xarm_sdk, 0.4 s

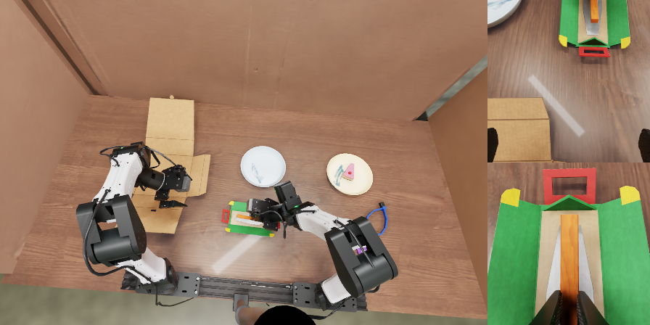R 236 -11 35, 2 68 -73, 100 -4 -2, 11. L 277 227 141, -1 -68 -73, -100 1 0, 91. Camera 17 28 932, 44 2 -90, 8 -100 2
right.set_servo_cartesian([236.0, -11.4, 34.6, -178.7, -42.9, 86.8])
right.set_gripper_position(102)
left.set_servo_cartesian([277.1, 226.8, 140.9, -179.8, -43.0, -90.8])
left.set_gripper_position(826)

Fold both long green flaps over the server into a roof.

right.set_servo_cartesian([237.4, -10.5, 27.2, -179.8, -36.1, 86.9])
right.set_gripper_position(0)
left.set_servo_cartesian([269.3, 192.7, 120.9, -180.0, -45.1, -91.3])
left.set_gripper_position(831)
